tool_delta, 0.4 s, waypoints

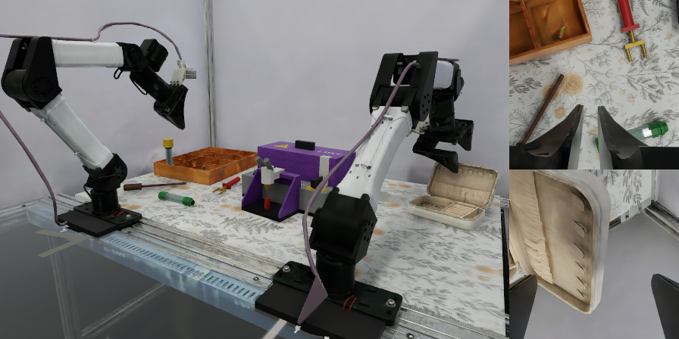R 547 210 905, 36 86 37, 63 -52 58, 90. L -223 131 1042, 57 65 50, 67 0 -75, 13. Camera 350, 0 26 97, 100 1 0

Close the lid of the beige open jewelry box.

R490505501498496501501 L500500500500500500501
